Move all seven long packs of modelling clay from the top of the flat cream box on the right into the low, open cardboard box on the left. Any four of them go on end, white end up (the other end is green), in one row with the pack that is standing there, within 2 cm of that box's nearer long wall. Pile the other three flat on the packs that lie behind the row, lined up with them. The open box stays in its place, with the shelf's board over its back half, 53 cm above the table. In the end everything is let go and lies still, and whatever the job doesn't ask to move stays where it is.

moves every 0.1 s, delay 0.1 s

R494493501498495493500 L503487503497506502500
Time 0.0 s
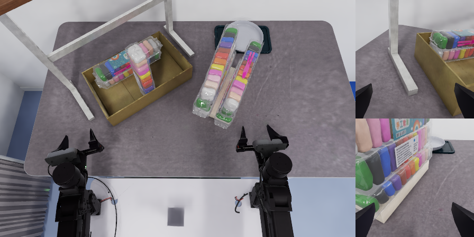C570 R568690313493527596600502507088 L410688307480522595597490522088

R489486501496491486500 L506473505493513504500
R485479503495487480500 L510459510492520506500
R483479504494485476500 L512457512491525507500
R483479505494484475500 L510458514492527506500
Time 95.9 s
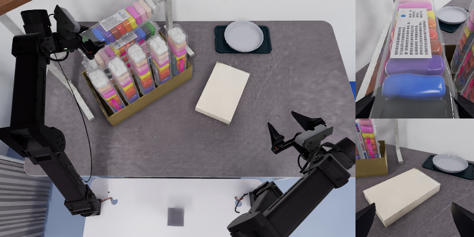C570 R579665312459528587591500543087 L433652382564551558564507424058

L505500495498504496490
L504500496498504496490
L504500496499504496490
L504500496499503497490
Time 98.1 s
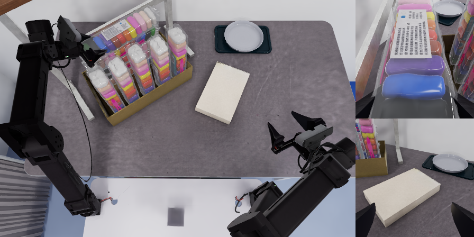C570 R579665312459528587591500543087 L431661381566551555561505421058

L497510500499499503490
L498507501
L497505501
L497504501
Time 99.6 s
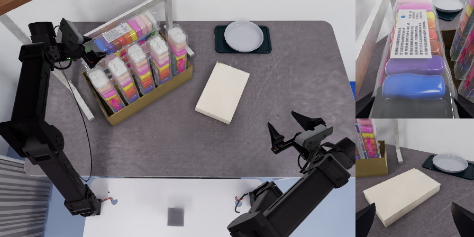C570 R579665312459528587591500543087 L431664381565553554561506421058

L498502500
hold
L499501500499500500516
L500501500499500500516
L501501500500500500513
L503500499
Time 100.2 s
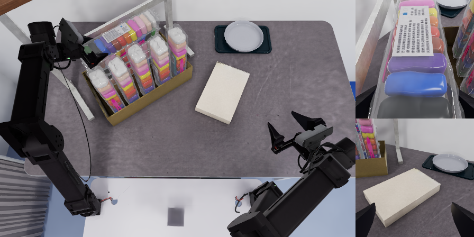C570 R579665312459528587591500543087 L430665381563555555562507422071

L503499499
L503497499
L503497500
L504487499
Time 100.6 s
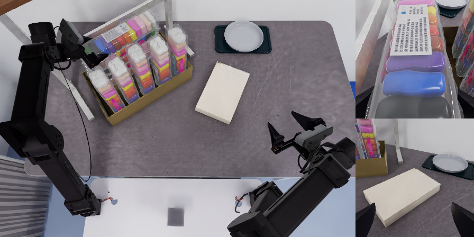C570 R579665312459528587591500543087 L430665381564554555562506422072

L505476499
L508468495
L510468491
L505466496502496495500
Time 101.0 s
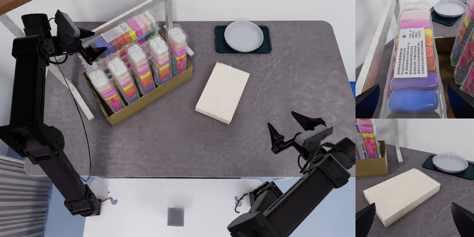C570 R579665312459528587591500543087 L432654380564552556561508421072

L499463503506492491500
L483464492509491487500
L470468477509492484500
L465475459505495487500
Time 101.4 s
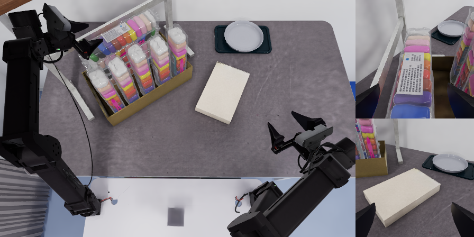C570 R579665312459528587591500543087 L430642377565540564568506427072

L468479447503497492500
L473490437499498496510
L473498434497498499510
L475512434495497501511
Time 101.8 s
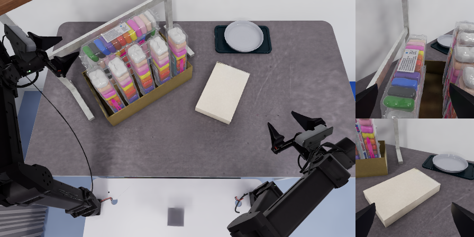C570 R579665312459528587591500543087 L417635356564532570573502432078

L477520434495497502507
L481525438495496503500
L484527441496496503500
L493517464498498503500
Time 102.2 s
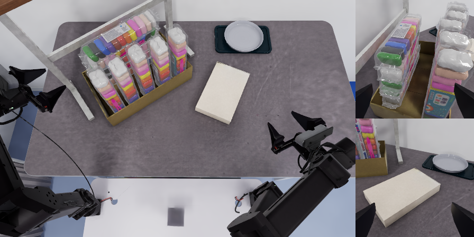C570 R579665312459528587591500543087 L408642332559538572578499437087

L500506485
L502500496
L502500497
L502500498
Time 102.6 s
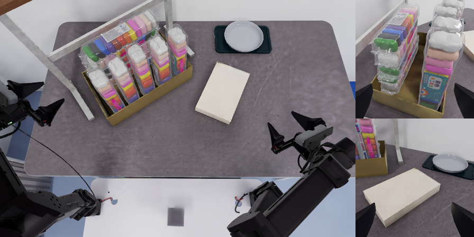C570 R579665312459528587591500543087 L407645326557540572578500438087

L502500498
hold
hold
hold
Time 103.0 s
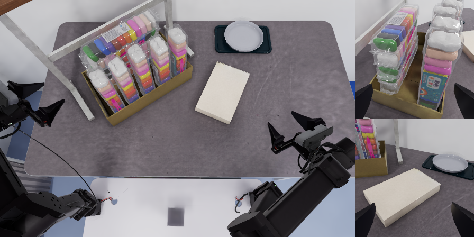C570 R579665312459528587591500543087 L407645325557540572578500438087

hold
hold
hold
hold
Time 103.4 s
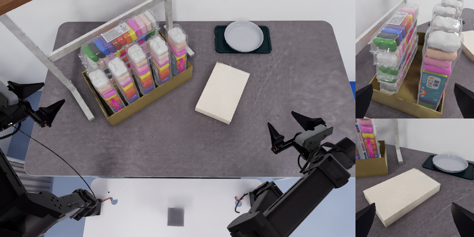C570 R579665312459528587591500543087 L407645325557540572578499438087

hold
hold
hold
hold
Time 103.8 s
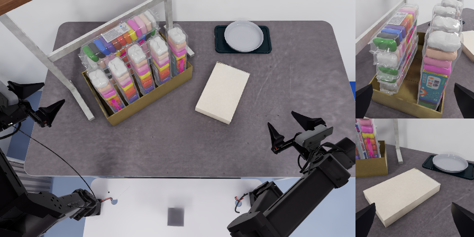C570 R579665312459528587591500543087 L407645325557540572578499438087

hold
hold
hold
hold
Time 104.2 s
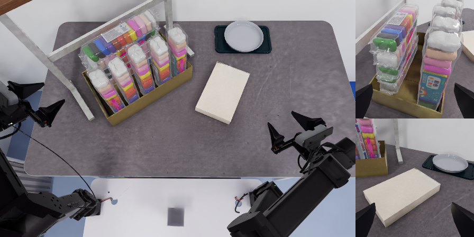C570 R579665312459528587591500543087 L407645325557540572578499438087

done
